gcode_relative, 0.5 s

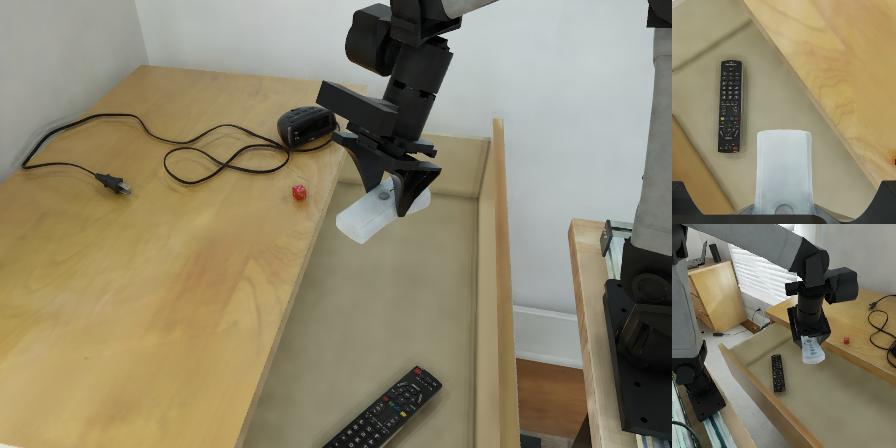R 304 -132 49, 25 37 -90, 85 -53 2, 47. Camera 224 441 476, 20 -75 -63, -97 -25 0

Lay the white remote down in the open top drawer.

G91 G1 X-17.1 Y-5.5 Z-54.5 A-0.1 B-0.3 C-0.9 S0.9
